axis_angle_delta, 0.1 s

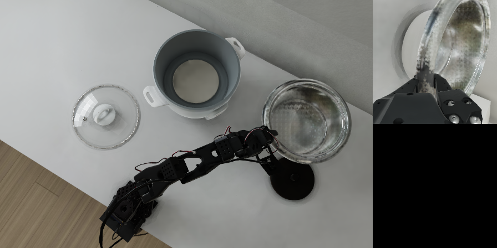R 342 -188 97, 67 -40 -62, 54 -30 79, 9. Camera 65 -112 891, 19 15 -97, 61 -79 0

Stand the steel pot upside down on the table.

position: -0.1 0.0 1.3; rotation: 0.46 0.89 -0.04 0.8; gripper: 0.0
